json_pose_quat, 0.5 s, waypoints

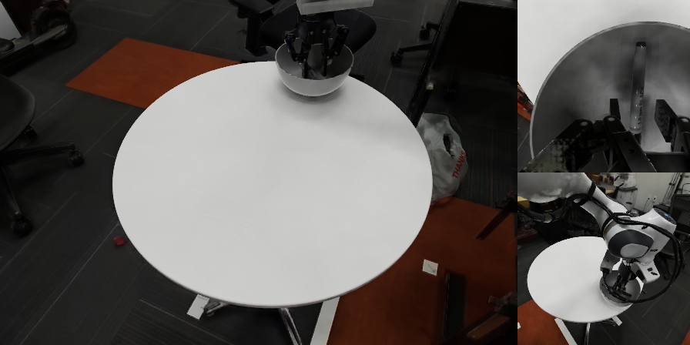R 639 -245 39, -13 20 -97, 85 53 0, 39. Camera 484 402 492, 27 -57 -78, -92 -39 -3
{"arm": {"position": [0.639, -0.245, 0.039], "rotation": [0.104, -0.481, -0.869, -0.056], "gripper": 0.039}}

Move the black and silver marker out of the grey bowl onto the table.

{"arm": {"position": [0.639, -0.247, 0.037], "gripper": 0.046}}
